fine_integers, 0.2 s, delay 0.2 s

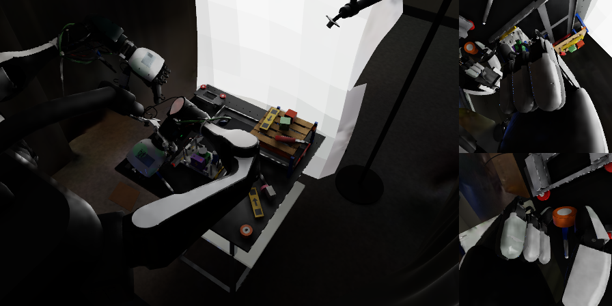R 285 131 21, 12 -4 -99, 95 -29 12, 33, tips 36 100 70, 38 42 76, 23 74 6, 39 72 -7, 54 70 -19. L 418 251 154, -58 -12 -81, 37 -92 -13, 75, tips 32 -124 77, 34 -24 81, 19 -74 13, 34 -73 -1, 49 -73 -14. Camera -164 -429 899, 55 34 -77, 53 -85 0
28499,13108,2091,24415,18062,1066,3272,3629,9973,7037,3752,4208,7574,2307,7431,583,3875,7237,-685,5420,7048,-1939,41817,25084,15441,-29095,-6348,9733,7545,3172,-12374,7666,3396,-2372,8105,1934,-7364,1344,3401,-7322,-59,4854,-7294,-1433

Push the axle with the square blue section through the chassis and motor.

28639,13023,4175,24425,18000,1107,0,3629,9974,7037,3752,4206,7574,2308,7431,584,3876,7237,-683,5421,7048,-1938,41812,25065,15449,-29097,-6341,9730,8112,3188,-12307,7666,3409,-2452,8098,1934,-7364,1344,3401,-7322,-59,4848,-7294,-1439
